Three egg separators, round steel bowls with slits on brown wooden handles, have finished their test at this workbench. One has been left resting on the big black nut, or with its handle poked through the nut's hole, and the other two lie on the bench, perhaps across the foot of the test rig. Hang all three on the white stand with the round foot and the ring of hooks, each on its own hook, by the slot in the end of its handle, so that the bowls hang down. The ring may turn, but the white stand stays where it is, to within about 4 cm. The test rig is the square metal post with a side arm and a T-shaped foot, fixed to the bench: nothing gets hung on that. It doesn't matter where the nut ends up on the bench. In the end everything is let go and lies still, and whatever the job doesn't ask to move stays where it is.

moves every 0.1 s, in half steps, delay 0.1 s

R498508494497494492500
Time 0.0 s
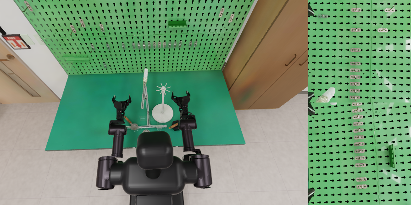C559 R545775446489496599599509511112e556777304 L426771437495491599600499505112e428781295

R499518486493486484500
R500530472488476469491e589492484
R501540462483468459491e615484484
R503546458481464453487
R501544458481464453491
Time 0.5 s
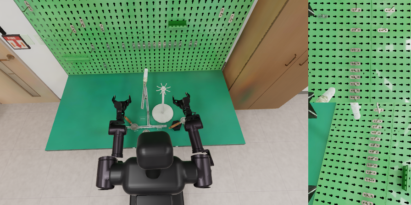C559 R544783440471512595594488531104e571774302 L426771437495491599600499505112e428781295

R499546458481464453489
R501544460481464455492
R499540462481464455489
R501536462483464455492
R499536462483462455489
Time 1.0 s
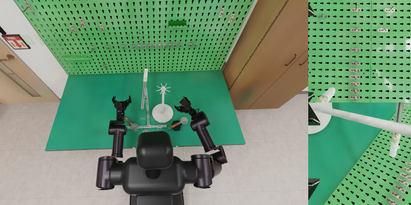C559 R544799428453549573564462567086e589765303 L426771437495491599600499505112e428781295

R500540464481462455492
R500538466481464455488
R504540466483466455492
R506544466481466455489
R506548466481464455492
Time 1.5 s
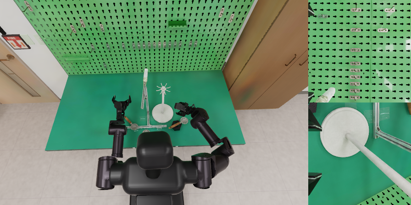C559 R543811417459579545520460589070e596756311 L426771437495491599600499505112e428781295

R506544468481464455488
R506544466481466455492
R504542468483466457489
R500544466481464457492
R502546466481464457489
